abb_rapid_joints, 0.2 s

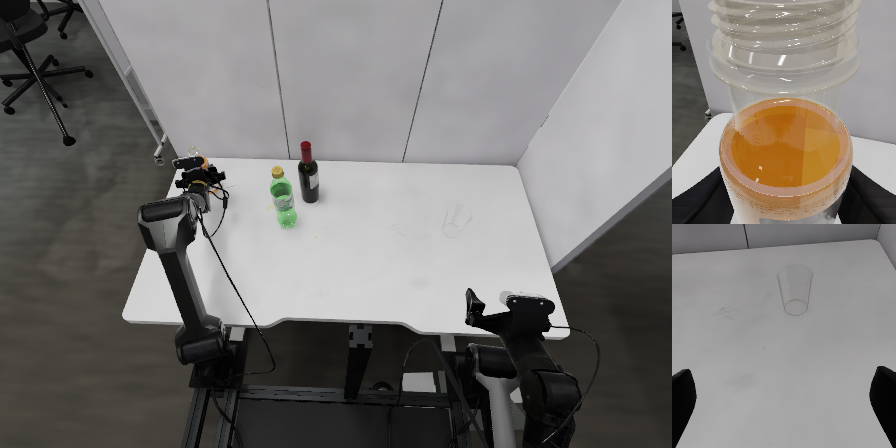R joints -4 0 -29 4 64 -1, 103 -299 250, 88 4 -47, 0 -100 -8, 99. L joints 16 126 -71 0 -30 -1, 552 475 95, 89 27 -37, 29 -96 0, 53. Camera -186 9 937, 55 3 -84, 5 -100 0
T_ROB_R: MoveAbsJ [-4.4,-0.2,-29.3,4.3,64.0,-1.3], vmax, fine, tool0;
T_ROB_R: g_MoveTo 99.4;
T_ROB_L: MoveAbsJ [15.6,126.1,-70.7,0.0,-30.2,-0.8], vmax, fine, tool0;
T_ROB_L: g_MoveTo 53.4;

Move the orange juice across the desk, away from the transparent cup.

T_ROB_L: MoveAbsJ [15.6,127.3,-70.4,0.2,-31.9,-0.8], vmax, fine, tool0;
T_ROB_L: g_MoveTo 52.5;
